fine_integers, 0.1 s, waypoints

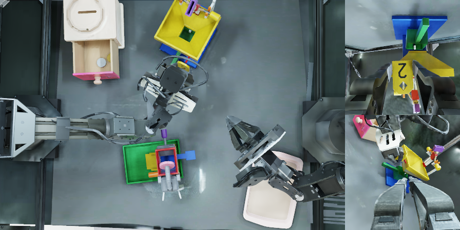R 26 -124 201, 69 71 -16, 57 -41 71, 0. L 166 -8 126, 78 -40 -49, 46 89 0, 33. Camera 6 -4 876, 5 3 -100, 1 -100 -3
2599,-12399,20102,16627,17096,20386,0,16584,-766,12566,4955,20383,-2840,3256

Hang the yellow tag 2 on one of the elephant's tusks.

2630,-12433,20162,16659,17025,20290,0,16118,-524,12496,5136,20303,-2830,0
